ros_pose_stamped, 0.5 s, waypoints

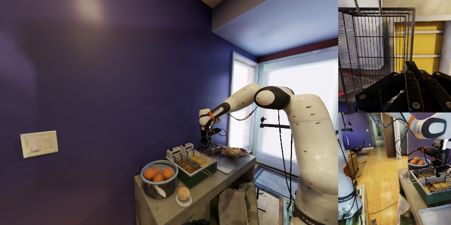R 575 -175 206, -4 -6 -100, 19 98 -6, 3. Camera 135 714 637, 70 -70 -12, -71 -71 -1
pose: {position: {x: 0.5749, y: -0.1749, z: 0.2058}, orientation: {x: -0.097, y: -0.995, z: 0.030, w: 0.019}}
gripper: {position: 0.0035}

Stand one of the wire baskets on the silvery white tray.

pose: {position: {x: 0.5227, y: -0.2908, z: 0.1838}, orientation: {x: -0.098, y: -0.995, z: 0.028, w: 0.004}}
gripper: {position: 0.0001}
